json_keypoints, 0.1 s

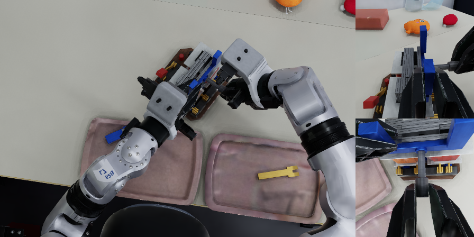R 351 -67 100, 13 58 -80, 85 -48 -21, 13. L 347 -10 118, 84 -49 -24, -50 -87 2, 9. Camera 84 -18 916, 24 3 -97, 14 -99 0
{"right": {"points": [335.2, -136.8, 196.2, 337.1, -59.1, 103.3, 365.5, -75.2, 96.4]}, "left": {"points": [246.2, 48.8, 146.5, 339.8, -22.3, 118.3, 354.3, 2.9, 117.8]}}

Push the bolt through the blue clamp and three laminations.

{"right": {"points": [337.3, -135.0, 194.7, 342.3, -63.1, 98.2, 359.2, -72.9, 93.8]}, "left": {"points": [247.7, 50.6, 146.0, 343.4, -16.4, 117.0, 353.4, 1.0, 116.8]}}
